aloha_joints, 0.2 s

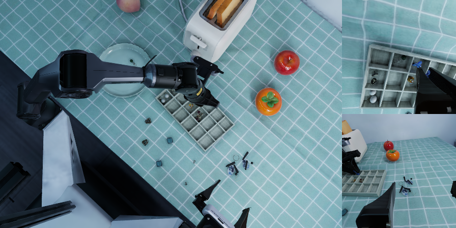R joints 3 1 2 -8 23 11, 172 -299 125, 93 0 -37, -4 -100 -8, 100. L joints -44 125 -98 -2 54 -56, 344 -52 46, 15 -16 -97, 15 -97 19, 13. Camera 113 -146 1030, 14 13 -98, 66 -75 -1
[-0.771, 2.182, -1.716, -0.027, 0.936, -0.971, 0.13, 0.053, 0.009, 0.026, -0.144, 0.410, 0.199, 1.00]

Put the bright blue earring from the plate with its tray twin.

[-0.775, 2.173, -1.710, -0.026, 0.918, -0.957, 0.00, 0.053, 0.009, 0.026, -0.144, 0.410, 0.199, 1.00]
